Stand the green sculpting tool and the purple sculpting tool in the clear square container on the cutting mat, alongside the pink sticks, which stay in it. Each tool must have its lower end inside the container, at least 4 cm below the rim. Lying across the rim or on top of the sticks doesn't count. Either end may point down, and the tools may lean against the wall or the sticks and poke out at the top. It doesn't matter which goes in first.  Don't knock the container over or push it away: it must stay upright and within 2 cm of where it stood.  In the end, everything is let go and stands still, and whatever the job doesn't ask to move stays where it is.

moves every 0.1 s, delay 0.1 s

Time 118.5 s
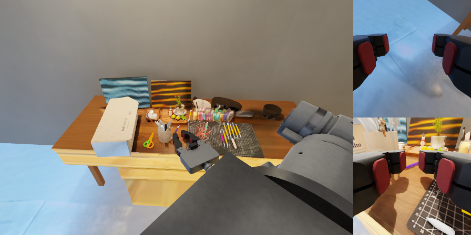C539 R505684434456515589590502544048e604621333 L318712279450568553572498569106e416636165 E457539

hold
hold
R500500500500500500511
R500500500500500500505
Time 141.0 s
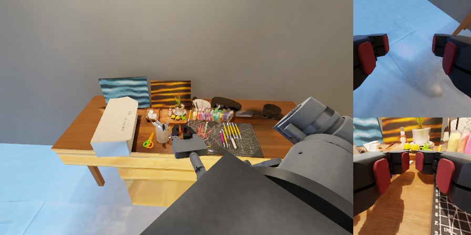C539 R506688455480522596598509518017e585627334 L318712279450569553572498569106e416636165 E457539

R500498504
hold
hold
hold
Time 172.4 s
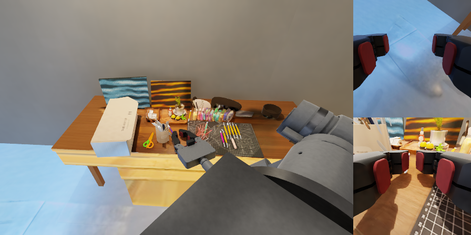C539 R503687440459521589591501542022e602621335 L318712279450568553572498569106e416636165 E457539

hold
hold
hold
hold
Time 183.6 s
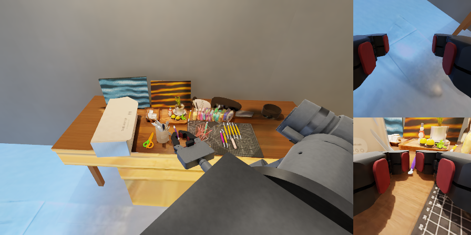C539 R502691442459521589591501541016e599623335 L318712279450568553572498569106e416636165 E457539

R500499500500500500510
R500500500500500500509
R500500500500500500511
R500500500500500500510
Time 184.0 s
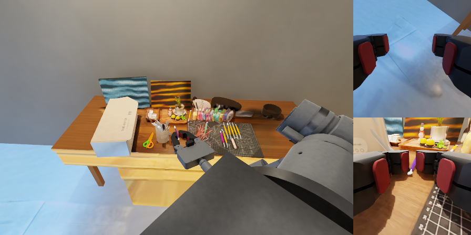C539 R502691442459521589591501541019e599623335 L318712279450568553572498569106e416636165 E457539

hold
R500499500500500500505
hold
hold
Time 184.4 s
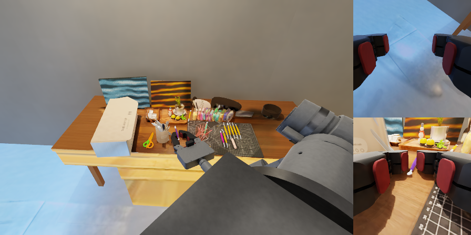C539 R502691442459521589591501541022e599623335 L318712279450568553572498569106e416636165 E457539

hold
hold
hold
hold
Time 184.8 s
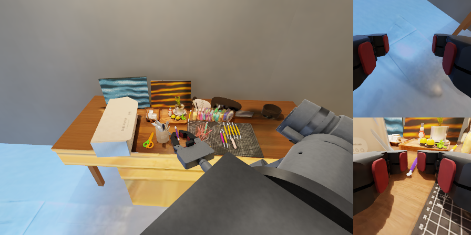C539 R502691442459521589591501541022e599623335 L318712279450568553572498569106e416636165 E457539

hold
hold
hold
hold
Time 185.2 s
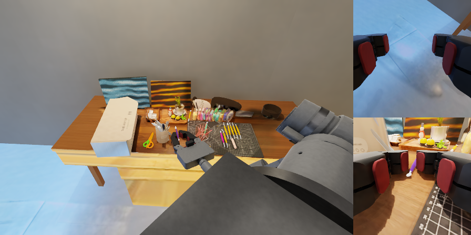C539 R502691442459521589591501542019e599623335 L318712279450568553572498569106e416636165 E457539

hold
hold
hold
hold
hold
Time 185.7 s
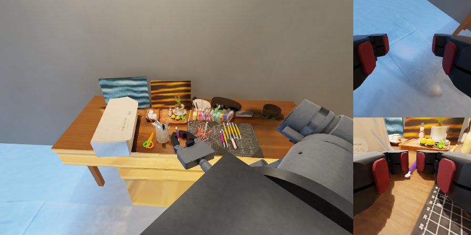C539 R502691441459521589591501542019e599623335 L318712279450568553572498569106e416636165 E457539

hold
hold
hold
hold
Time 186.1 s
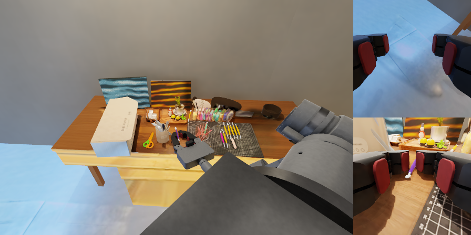C539 R502691441459521589591501542015e599623335 L318712279450568553572498569106e416636165 E457539

hold
hold
hold
hold
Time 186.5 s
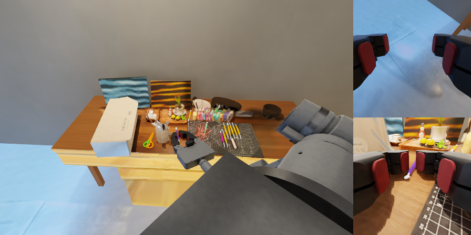C539 R502691441459521589591501542015e599623335 L318712279450568553572498569106e416636165 E457539

hold
hold
hold
hold
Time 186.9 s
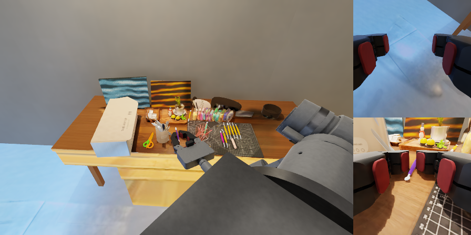C539 R502691441459521589591501542015e599623335 L318712279450568553572498569106e416636165 E457539

hold
hold
hold
hold
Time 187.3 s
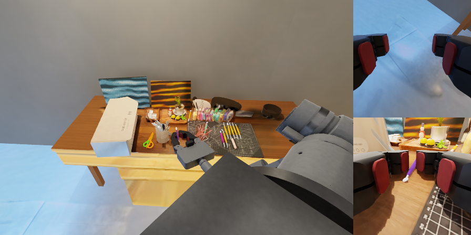C539 R502691441459521589591501542016e599623335 L318712279450568553572498569106e416636165 E457539

hold
hold
hold
hold
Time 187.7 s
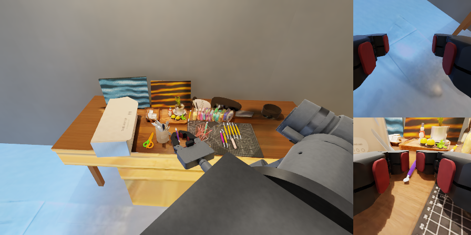C539 R502691441459521589591501542015e599623335 L318712279450568553572498569106e416636165 E457539

hold
hold
hold
R500500500500500500505
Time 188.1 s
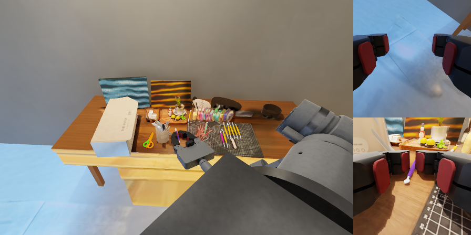C539 R502691441459521589591501542014e599623335 L318712279450568553572498569106e416636165 E457539

hold
R500500500500500500506
R500500500500500500506
R500500500500500500513
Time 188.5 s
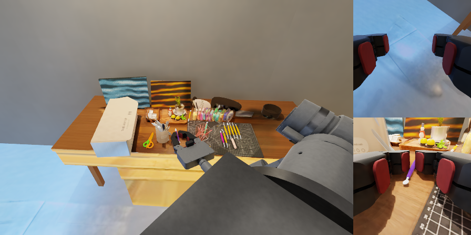C539 R502691441459521589591501542012e599623335 L318712279450568553572498569106e416636165 E457539

R500500500500500500506
R500500500500500500513
R500500500500500500513
R500500500500500500513
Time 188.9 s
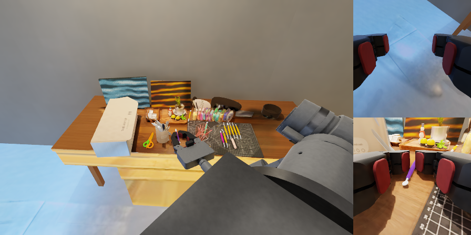C539 R502691441459521589591501542012e599623335 L318712279450568553572498569106e416636165 E457539

R500499500500500500513
R500499500500500500513
R500500500500500500508
hold
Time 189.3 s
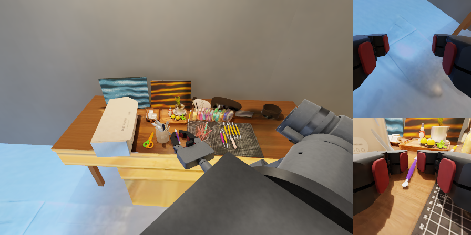C539 R502691441459521589591501542021e599623335 L318712279450568553572498569106e416636165 E457539

hold
R500500500500500500511
R500500500500500500512
R500499500500500500513
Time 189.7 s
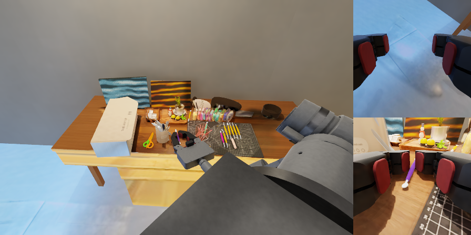C539 R502691441459521589591501542013e599623335 L318712279450568553572498569106e416636165 E457539

R500500500500500500513
R501500499500500500532
R501499498500500500531
R502499497
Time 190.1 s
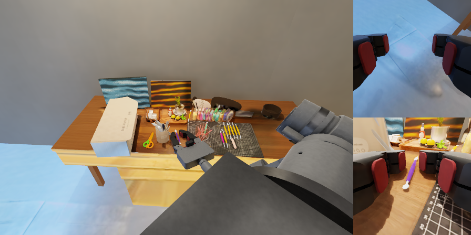C539 R502690441459521589591501542027e599623335 L318712279450568553572498569106e416636165 E457539

R502499495500500500516
R502499496
R502499498
R501500499500500500510
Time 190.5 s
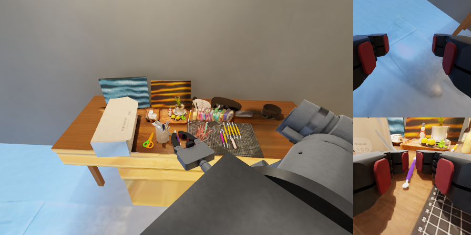C539 R502690440459521589591502542028e600623334 L318712279450568553572498569106e416636165 E457539

R500500499500500500509
hold
R500499500500500500505
R500499500500500500518
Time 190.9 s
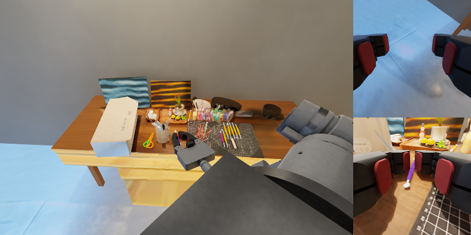C539 R502690439459521589591501542030e600623334 L318712279450568553572498569106e416636165 E457539

hold
hold
R501500500500500500510
R500500500500500500505
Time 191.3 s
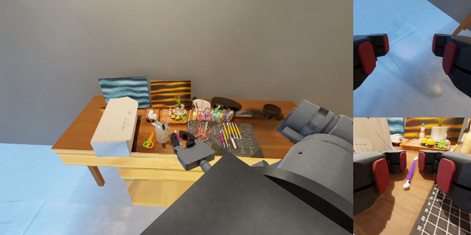C539 R502690439459521589591501542038e600623334 L318712279450568553572498569106e416636165 E457539

hold
hold
R500500500500500500516
hold
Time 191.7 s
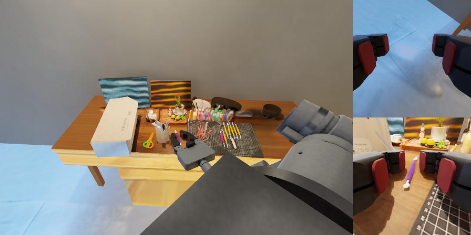C539 R502690439459521589591501542040e600623334 L318712279450568553572498569106e416636165 E457539

hold
R500499500500500500509
R500499500500500500511
hold
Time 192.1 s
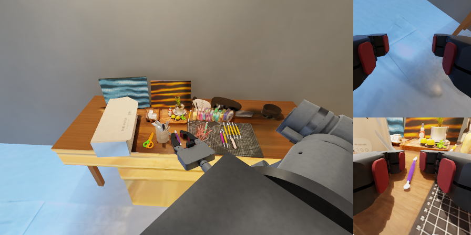C539 R502690439459521589591501542036e600623334 L318712279450568553572498569106e416636165 E457539

hold
R500500500500500500516
hold
hold
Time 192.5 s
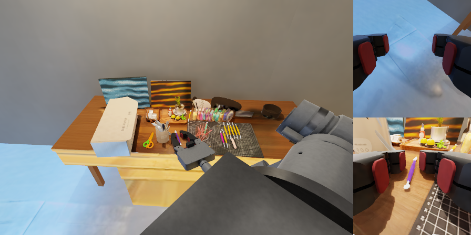C539 R502690439459521589591501542030e600623334 L318712279450568553572498569106e416636165 E457539

R500500500500500500514
hold
hold
R500500500500500500508
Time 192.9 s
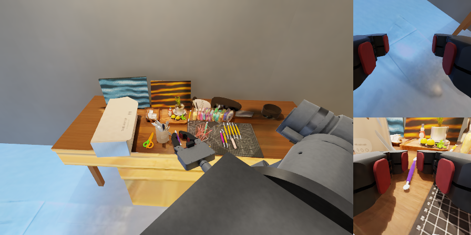C539 R502690439459521589591501542029e600623334 L318712279450568553572498569106e416636165 E457539

R500499500500500500509
hold
hold
R500500500500500500517
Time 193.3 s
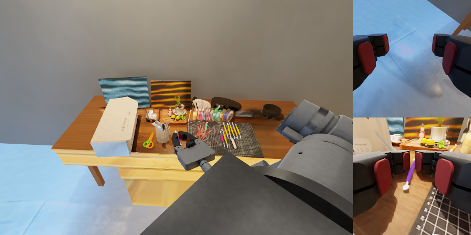C539 R502690439459521589591501542030e600623334 L318712279450568553572498569106e416636165 E457539

hold
hold
R500500500500500500510
R500500500500500500505
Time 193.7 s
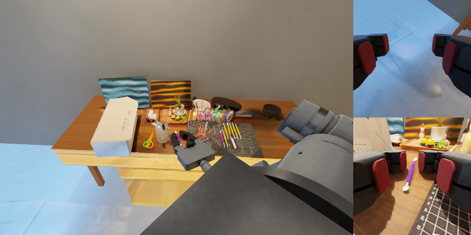C539 R502690439459521589591501542038e600623334 L318712279450568553572498569106e416636165 E457539

hold
R500500500500500500505
R500500500500500500526
hold
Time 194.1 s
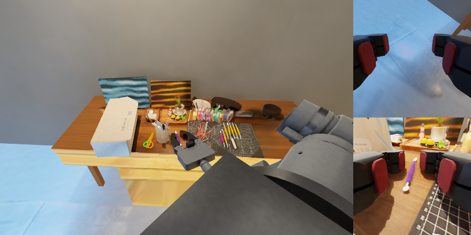C539 R502690439459521589591501542040e600623334 L318712279450568553572498569106e416636165 E457539

hold
R500500500500500500514
hold
hold
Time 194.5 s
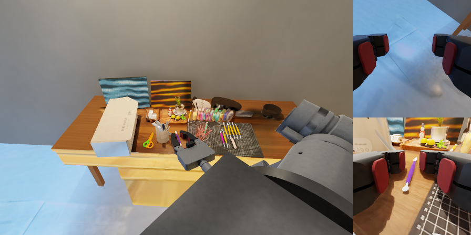C539 R502690439459521589591501542035e600623334 L318712279450568553572498569106e416636165 E457539

R500500500500500500506
R500499500500500500512
hold
hold
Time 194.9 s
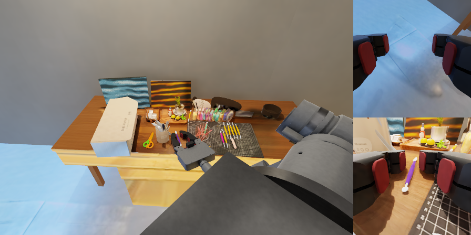C539 R502690439459521589591501542030e600623334 L318712279450568553572498569106e416636165 E457539

R501500500500500500512
hold
hold
R500500500500500500508
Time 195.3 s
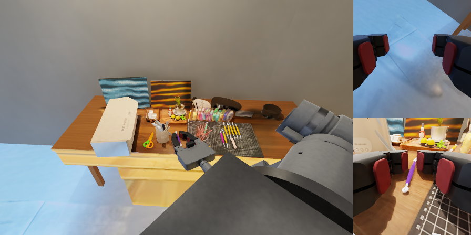C539 R503690439459521589591501542029e600623334 L318712279450568553572498569106e416636165 E457539

R500499500500500500509
R500500500
hold
R500500500500500500514
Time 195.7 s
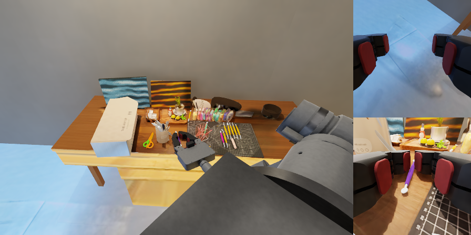C539 R502690439459521589591501542029e600623334 L318712279450568553572498569106e416636165 E457539

hold
hold
R500500500500500500513
hold
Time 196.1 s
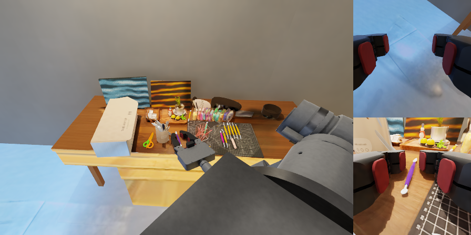C539 R502690439459521589591501542040e600623334 L318712279450568553572498569106e416636165 E457539

hold
R500500500500500500505
R500500500500500500517
hold
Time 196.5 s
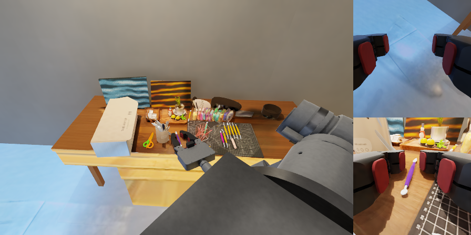C539 R503690439459521589591501542040e600623334 L318712279450568553572498569106e416636165 E457539

hold
R500499500500500500513
hold
hold
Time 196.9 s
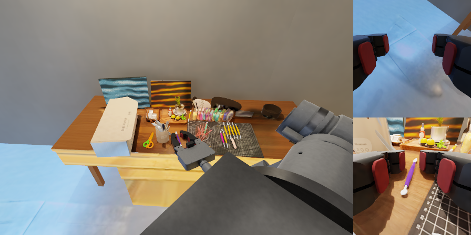C539 R503690439459521589591501542033e600623334 L318712279450568553572498569106e416636165 E457539

R500500500500500500509
R500500500500500500509
R502499497500500500491
R504498494
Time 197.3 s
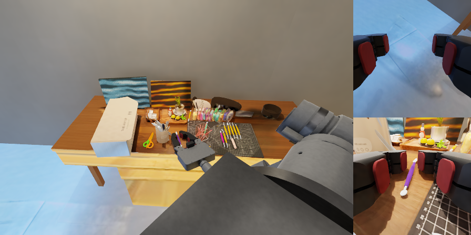C539 R503690439459521589591501542025e600623333 L318712279450568553572498569106e416636165 E457539

R504499490500502501514
R504500487500505501506
R502500492500503500500
R501501491499505501508
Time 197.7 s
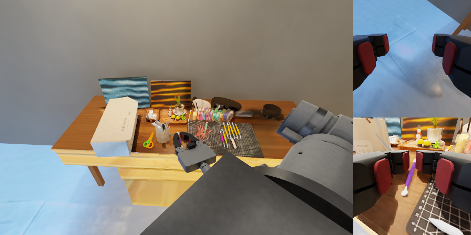C539 R504689436462520590592502538024e600624331 L318712279450568553572498569106e416636165 E457539

R501501489499508501509
R502503490500507501500
R500504491500505501506
R500502496500502501514
